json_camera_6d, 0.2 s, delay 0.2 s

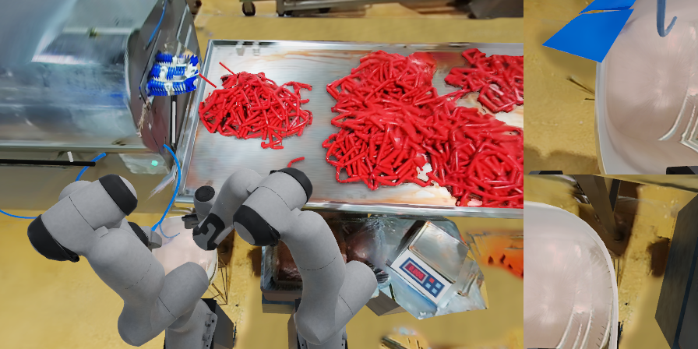R -211 215 1300, -6 53 84, 98 -11 14, 51. L -480 308 1247, 10 58 81, 98 -20 2, 52. Camera 1242, -2 -52 -85
{"right": {"position": [-0.211, 0.215, 1.300], "rotation": [-0.163, -0.840, 0.518, 0.985, -0.106, 0.140], "gripper": 0.051}, "left": {"position": [-0.480, 0.308, 1.247], "rotation": [-0.170, -0.791, 0.587, 0.980, -0.196, 0.021], "gripper": 0.052}}

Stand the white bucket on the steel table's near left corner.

{"right": {"position": [-0.212, 0.238, 1.336], "rotation": [-0.165, -0.840, 0.518, 0.984, -0.107, 0.141], "gripper": 0.053}, "left": {"position": [-0.481, 0.333, 1.284], "rotation": [-0.170, -0.791, 0.588, 0.980, -0.196, 0.020], "gripper": 0.054}}
